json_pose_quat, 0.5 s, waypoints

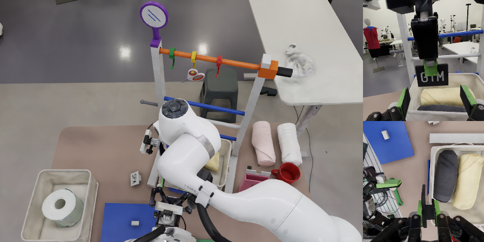R 408 2 329, 0 0 -100, 98 -18 0, 21. L 362 7 307, 98 -19 0, -19 -98 0, 83. Camera 3 -10 1233, 55 0 -84, -1 -100 0
{"right": {"position": [0.408, 0.002, 0.329], "rotation": [0.003, -0.770, -0.639, 0.000], "gripper": 0.021}, "left": {"position": [0.362, 0.007, 0.307], "rotation": [0.067, 0.705, -0.066, 0.703], "gripper": 0.083}}

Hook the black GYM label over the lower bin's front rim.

{"right": {"position": [0.408, 0.002, 0.328], "gripper": 0.000}, "left": {"position": [0.337, 0.053, 0.333], "rotation": [0.037, 0.764, -0.076, 0.640]}}
